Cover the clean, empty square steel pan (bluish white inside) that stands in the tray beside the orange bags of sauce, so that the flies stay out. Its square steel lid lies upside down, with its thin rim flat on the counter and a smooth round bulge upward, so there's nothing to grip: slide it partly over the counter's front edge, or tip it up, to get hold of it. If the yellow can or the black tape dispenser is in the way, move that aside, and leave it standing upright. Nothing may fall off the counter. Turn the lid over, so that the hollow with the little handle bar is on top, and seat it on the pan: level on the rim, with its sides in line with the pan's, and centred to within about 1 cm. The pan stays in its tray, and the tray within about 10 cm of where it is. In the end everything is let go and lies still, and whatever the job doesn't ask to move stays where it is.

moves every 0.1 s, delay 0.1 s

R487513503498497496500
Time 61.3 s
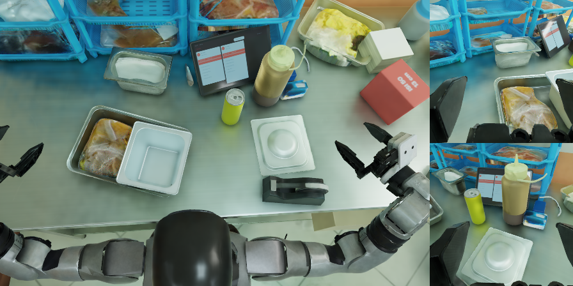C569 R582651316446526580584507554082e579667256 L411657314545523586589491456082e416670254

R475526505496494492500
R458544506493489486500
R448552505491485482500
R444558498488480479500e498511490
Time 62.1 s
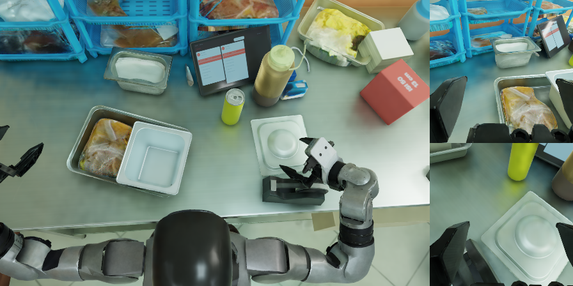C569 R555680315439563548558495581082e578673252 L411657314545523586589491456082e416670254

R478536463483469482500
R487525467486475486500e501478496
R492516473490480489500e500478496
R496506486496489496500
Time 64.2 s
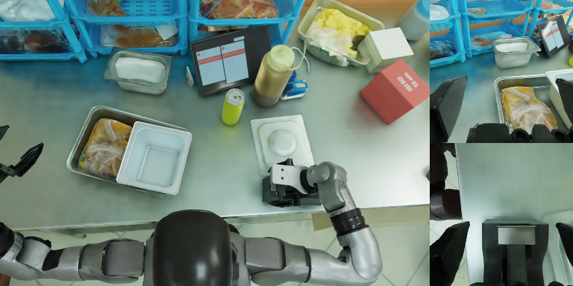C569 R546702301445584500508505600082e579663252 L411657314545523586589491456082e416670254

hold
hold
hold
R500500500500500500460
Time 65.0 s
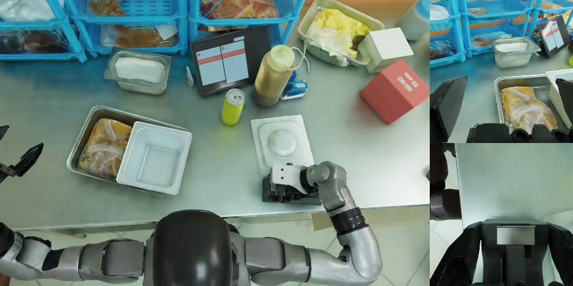C569 R546702301445584500508505600057e579663252 L411657314545523586589491456082e416670254

R500500500500500500460
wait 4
R491500500
R483500499
R470500499500499500490
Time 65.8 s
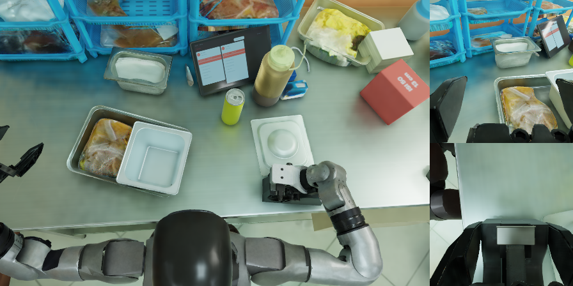C569 R546702302446584500509505599057e579662253 L411657314545523586589491456082e416670254

R461500497501497502490
R457500495499496502490
R459501495499497502490
R459502495498497501490
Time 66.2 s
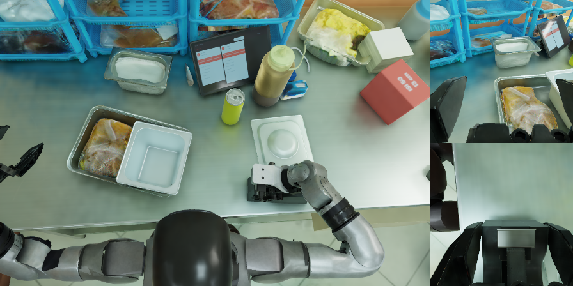C569 R534701302447585501505502600056e578659259 L411657314545523586589491456082e416670254

R460506492496498502490
R461508490494497501490
R464509490494497499490
R464506493496495498490
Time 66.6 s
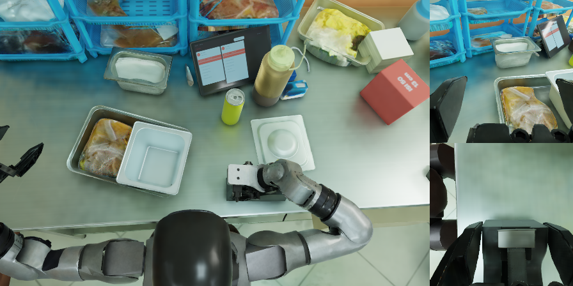C569 R517700301445583498500502600056e574665273 L411657314545523586589491456082e416670254

R465505494497494498490
R465504496498493499490
R464503498498492499490
R470502499499493499490e475498530
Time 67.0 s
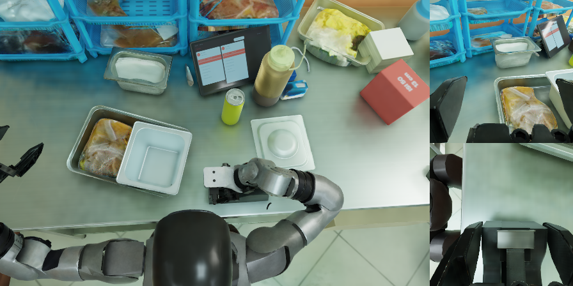C569 R506701300447584493493504600056e567670286 L411657314545523586589491456082e416670254

R475502500499493500490e482492520
R500500500500500500490
R500500500
R501499499500501503490
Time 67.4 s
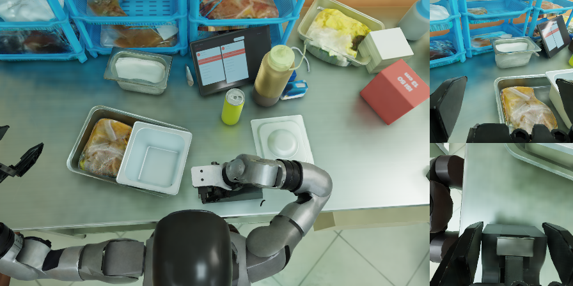C569 R502701301447585491491505599055e562668292 L411657314545523586589491456082e416670254

hold
hold
R499500500501499500526
R499500500501499500527
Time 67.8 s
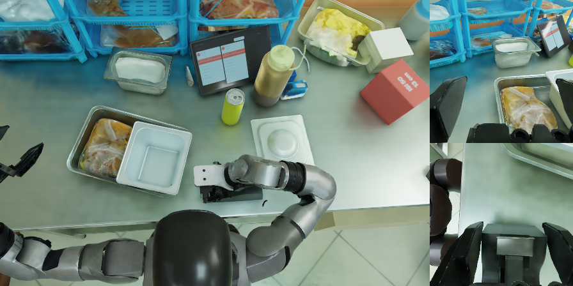C569 R502701300447585491491504599057e564668291 L411657314545523586589491456082e416670254

R499500500501499500523
R499500501501500500505
hold
hold
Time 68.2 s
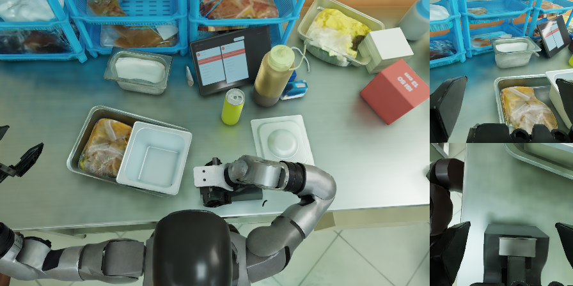C569 R502701300447584491490505599080e564668291 L411657314545523586589491456082e416670254

hold
R500488500
R500475500
R504460501500502502500
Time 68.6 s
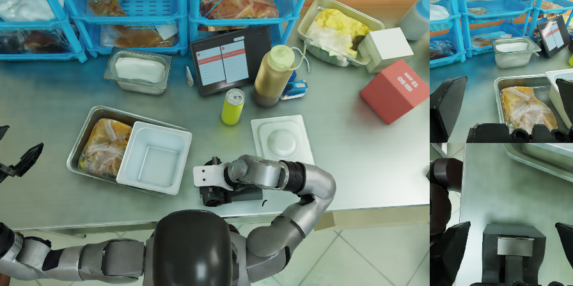C569 R502697300448585492489502599080e564665290 L411657314545523586589491456082e416670254

R508453503500506505500e511464487
R521458511504515511500e529473460
R529466516507522518500
R533477520511525522500
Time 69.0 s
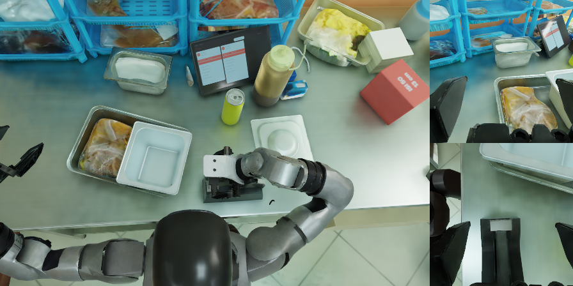C569 R511685305440580505509500600080e570657280 L411657314545523586589491456082e416670254

R532477524516524522500
R534481532518524519500
R539478542521525516500
R550488548517526509500
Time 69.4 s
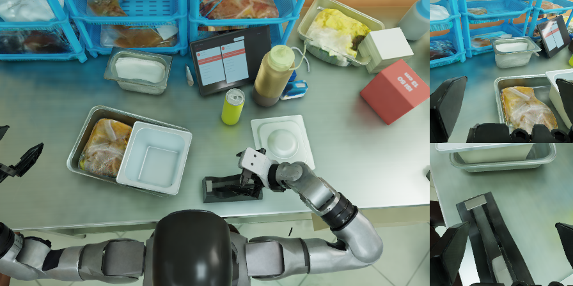C569 R523685310429564528537501593080e578660260 L411657314545523586589491456082e416670254

R559512543505527503500
R558525540498524501500
R556533538494522500500
R555539537490520499500
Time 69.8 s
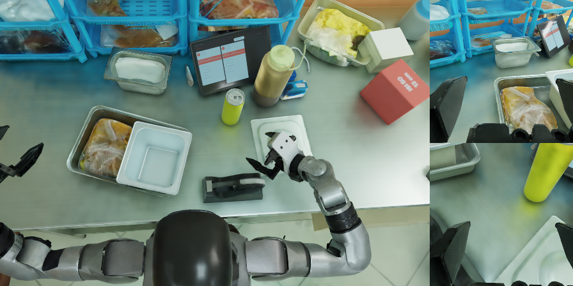C569 R541688325437556554564498577080e578671258 L411657314545523586589491456082e416670254

R554543536488518498500
R545540527489514498500
R536535517490511497500
R521522507494506498500
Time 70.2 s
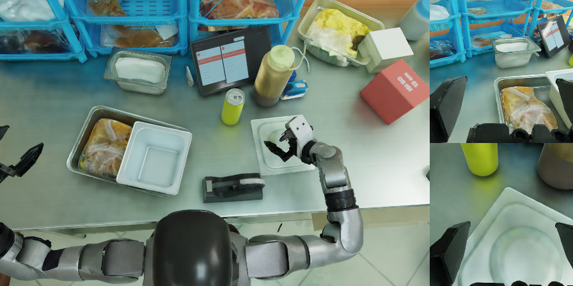C569 R556700337449563558577504563080e577674265 L411657314545523586589491456082e416670254

R510509502497503499500
R503502500
hold
R501498500
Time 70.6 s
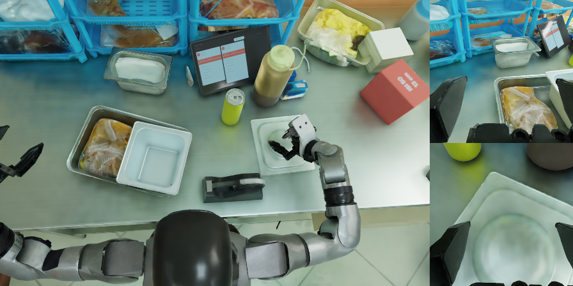C569 R560704338452566557580506560080e576674267 L411657314545523586589491456082e416670254

R501498500
R501498500
R501498500
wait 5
R500506500
R500512500
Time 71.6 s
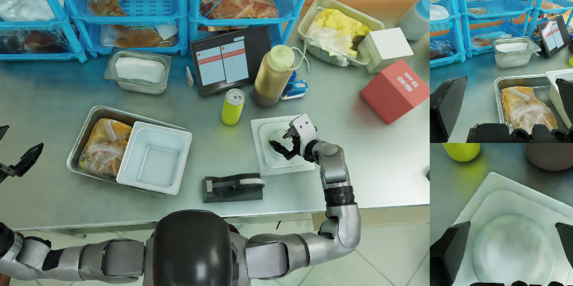C569 R560704338452566558580505560080e576675267 L411657314545523586589491456082e416670254

R500520500499500499500
R500527500
R500524500
R500520499
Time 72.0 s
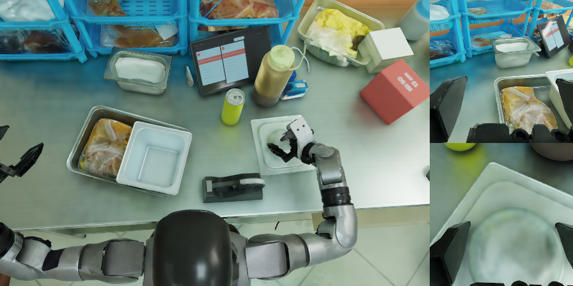C569 R559711338452567557580506560080e576677266 L411657314545523586589491456082e416670254

R505511490499499499500
R509509480
R515508467496498499500
R517507461496497499500
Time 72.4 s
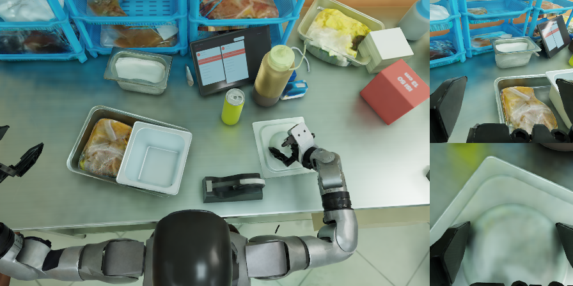C569 R563711334452566558578503562080e576676262 L411657314545523586589491456082e416670254

R518506457496496499500
R518506457496496500500
R519506457496497500500
R520506457496497500500
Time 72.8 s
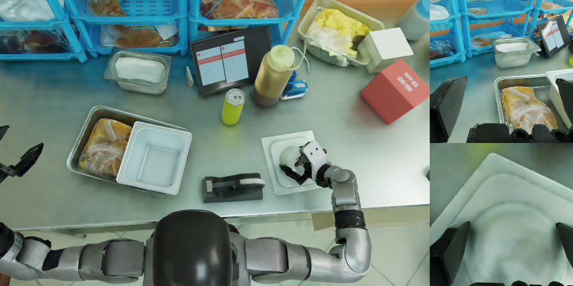C569 R569711321449567554574502567081e578672251 L411657314545523586589491456082e416670254

R521506456496497500500
R523506456496498499500
R520506463496499499500
R516506471496500499500e496504485
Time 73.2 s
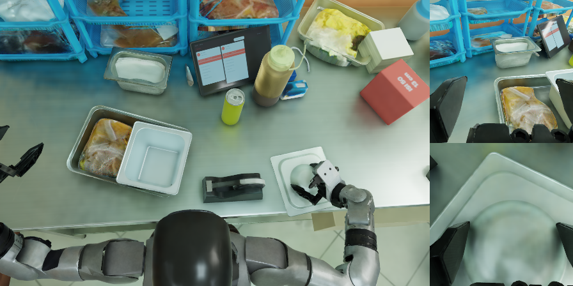C569 R576711308447568551571503570081e577669244 L411657314545523586589491456082e416670254

R510493482496502502500e497499489
R506480488496505505500
R501469488497512513500
R495461488499518521500
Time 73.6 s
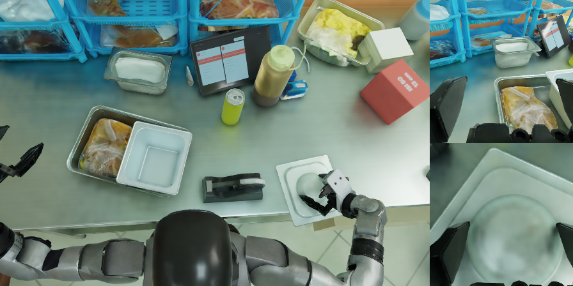C569 R579707302447569549574509566081e576668238 L411657314545523586589491456082e416670254

R492471482499523527500
R491482478498525529500
R491492476498526529500
R491496475497526529500
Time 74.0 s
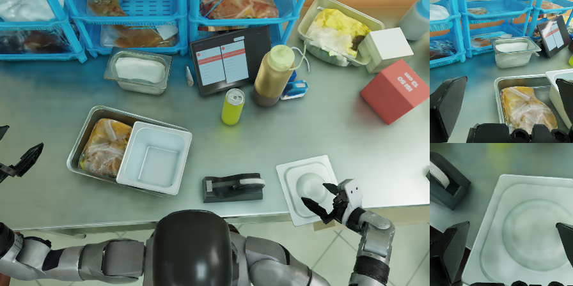C569 R577701295444555561582533546081e573666230 L411657314545523586589491456082e416670254

R491498474497526530500
R491499474497526530500
R491500474498526530500
R491501474499525530500
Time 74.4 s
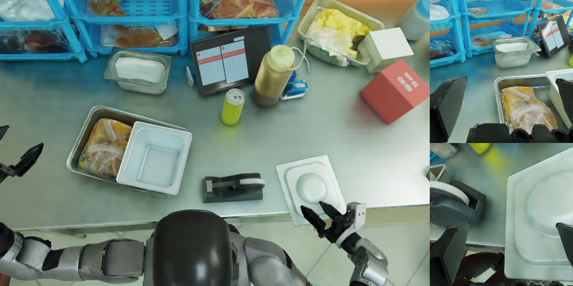C569 R575702285449539576576561520081e566668220 L411657314545523586589491456082e416670254

R491501473500525531500
R491503473501525531500
R491503474503525531500
R491503475505524531500
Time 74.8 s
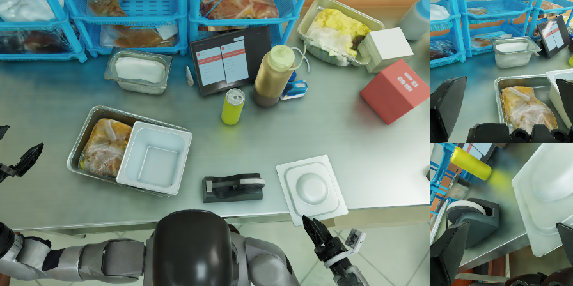C569 R572703276462523590554584501081e556670212 L411657314545523586589491456082e416670254

R492505476506524531500
R493508476507524532500e464514491
R494524483507520530500e473526499
R495538490507515527500
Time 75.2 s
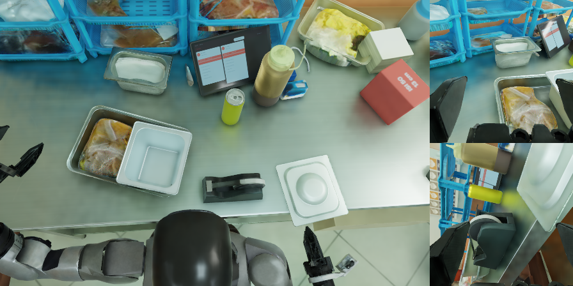C569 R569706268483505598522598499081e546674208 L411657314545523586589491456082e416670254

R496540494503508520500
R496536493500506515500
R496522493499503509500
R496512494498502505500
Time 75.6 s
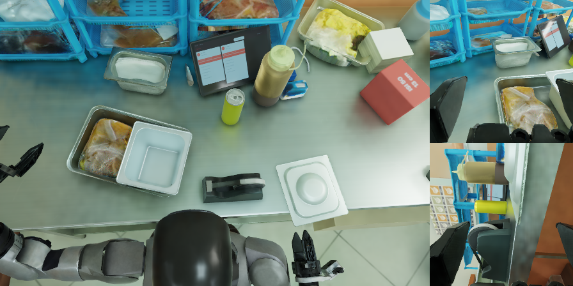C569 R568717268492496600501600505081e544684211 L411657314545523586589491456082e416670254

R496506494498501503500
R497504495498501502500
R497504495498501502500
R497503495498501502500
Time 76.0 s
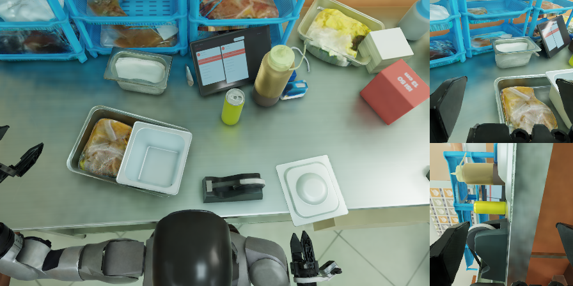C569 R567719268493496600499600504081e544685212 L411657314545523586589491456082e416670254

R497503496
R498502497
hold
hold
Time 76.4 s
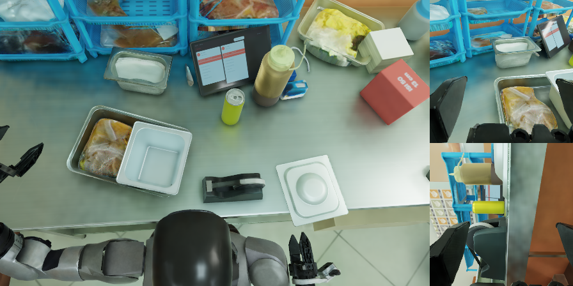C569 R567719267494497600498600503081e543684212 L411657314545523586589491456082e416670254

hold
hold
hold
R500499507500500500460
R500499514500500500460
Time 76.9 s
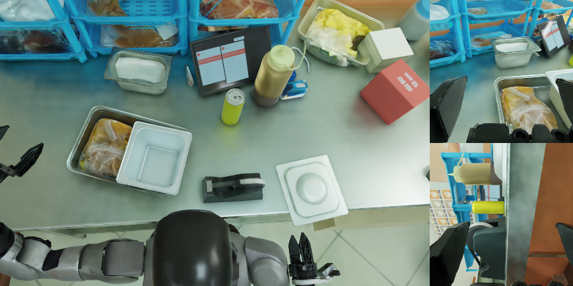C569 R566720267494498600498600502068e543685212 L411657314545523586589491456082e416670254

R500497524501500500460
R500496529502500500480
R500496525502500500492
R500496520
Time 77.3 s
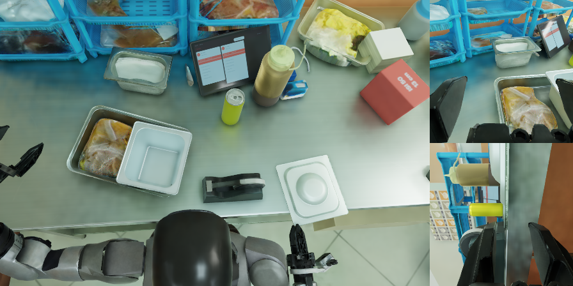C569 R566720274493498600497600502029e543687213 L411657314545523586589491456082e416670254

R501497511e495509505
R501496506e495507504
R500498502
R499498502
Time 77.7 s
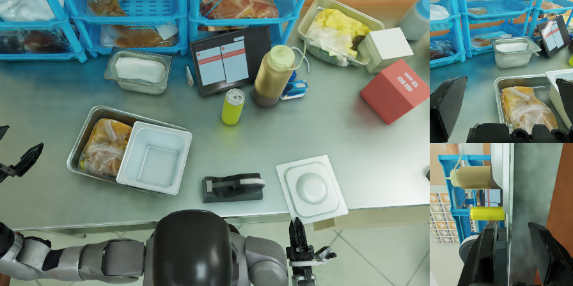C569 R566719277495497600497600503029e542689214 L411657314545523586589491456082e416670254

R499498502
R499498503
R500499502
hold
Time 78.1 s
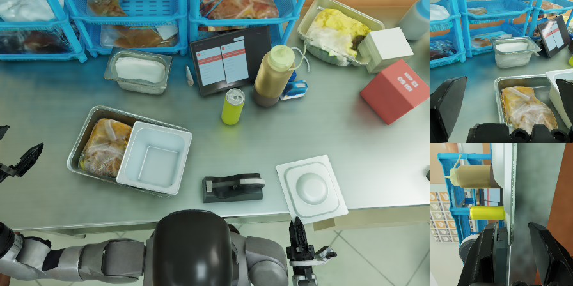C569 R566719278494497600498600503029e542689214 L411657314545523586589491456082e416670254

hold
hold
R500500500500500500471 L500500500500500500460
R500500500500500500471 L500500500500500500460
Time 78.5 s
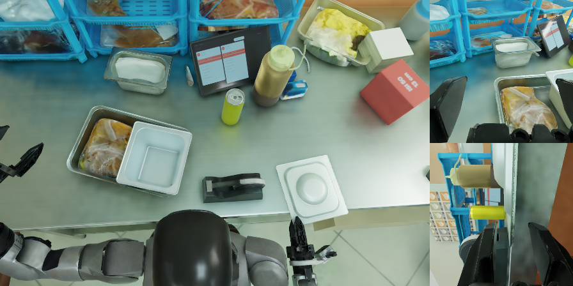C569 R566719278494497600498600503022e542690214 L411657314545523586589491456076e416670254

R500500500500500500484 L500500500500500500465
L500500500500500500484
L500500500500500500494
hold
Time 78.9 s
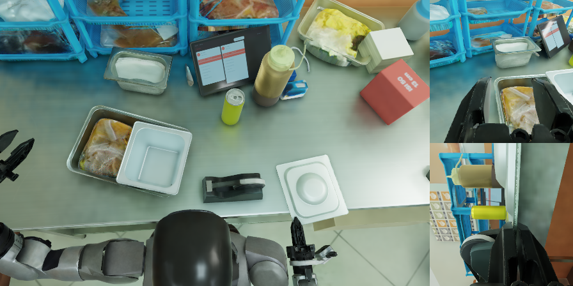C569 R566719278494496600498600504002e542690214 L411657314545523586589491456035e416670254

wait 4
R500484504503498494498
R499468509508496487498
R499457515510490477498
R500452519513485469498
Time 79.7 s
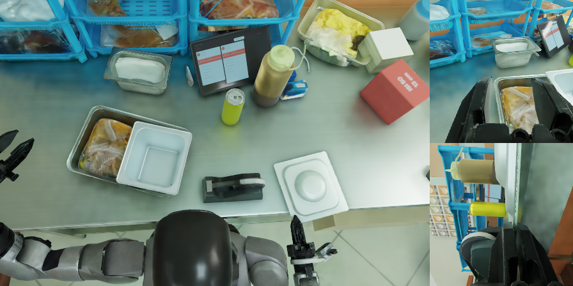C569 R566713280488494599509599507002e544688214 L411657314545523586589491456035e416670254

R499459519510481466498 L511499503502505502500
R498465519508480465498 L523499507504509504500e500501496
R498470518507480465498 L538498511508516507500e500503499
R497473518506480465498e529495514 L548497512510521508500
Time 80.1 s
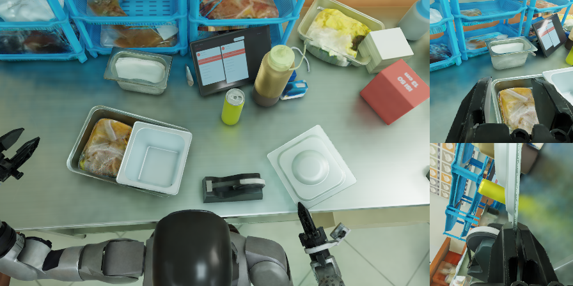C569 R566702287465495594539590519002e551686216 L415658316549523584587494450035e416671254

R494474517508481466498 L552494512512523509500
R492474517508481465498 L550498511510522510500
R488473516510482465498 L549500510509521511500
R486472517513482464498 L547500509509521512500
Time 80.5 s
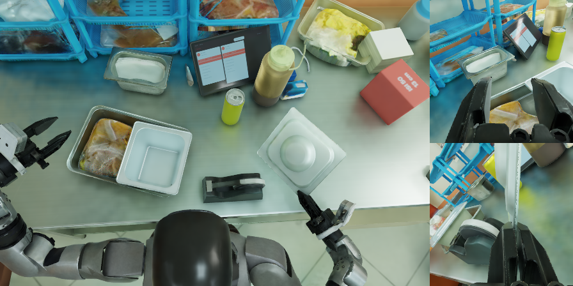C569 R565693295443510582567563539002e561684222 L434657321569521570569513428035e417671257

R483472516516484465498 L546498507509521513500
R482472516517484465498 L544499506509520514500
R480472515519485465498 L541500504509520514500
R478473515520485465498 L539500503509519514500
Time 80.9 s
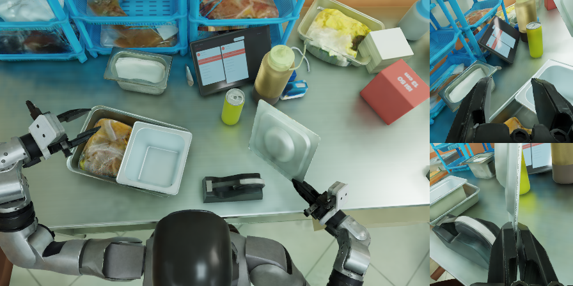C569 R559685300435519574575530558002e566682226 L447656323579527556548530418035e417667261

R477473515521486466498 L537500502508518515500e505472509
R476474514522487467498 L535502502507517515500e506480515
R476474514523487467498 L531505501506516515500
R476475513523487467498 L530510501504516516500
